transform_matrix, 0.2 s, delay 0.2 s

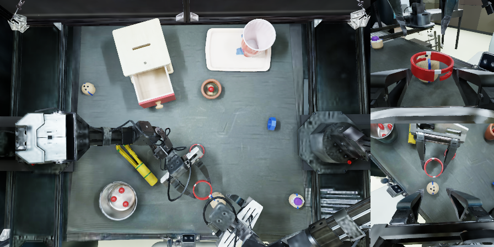R -183 -100 119, 30 37 -88, 79 -62 0, 61. L -140 -44 75, -75 -65 -14, -66 75 1, 56. Camera 3 -6 849, 8 1 -100, 0 -100 -1
right matrix: 0.541 0.787 0.295 -0.183 0.693 -0.617 0.374 -0.100 0.477 0.002 -0.879 0.119; gripper: 0.061
left matrix: -0.098 -0.657 -0.747 -0.140 -0.101 0.754 -0.649 -0.044 0.990 0.012 -0.141 0.075; gripper: 0.056

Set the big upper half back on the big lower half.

right matrix: 0.597 0.725 0.343 -0.188 0.628 -0.689 0.363 -0.098 0.499 -0.001 -0.866 0.124; gripper: 0.063
left matrix: -0.103 -0.626 -0.773 -0.141 -0.087 0.780 -0.619 -0.059 0.991 0.003 -0.135 0.078; gripper: 0.016
